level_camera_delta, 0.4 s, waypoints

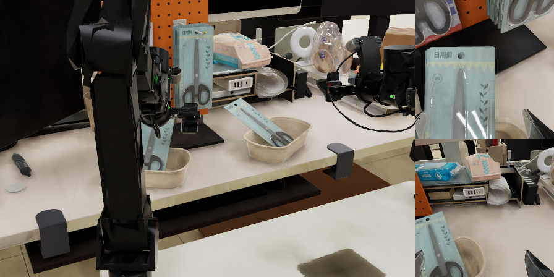R 278 347 1100, -48 13 87, 88 10 47, 88. L -98 415 1015, 1 61 79, 100 2 -3, 89. Camera 517, 0 40 92, 100 0 0

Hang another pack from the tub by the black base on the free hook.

R500500500500500500501 L481517488486508498501
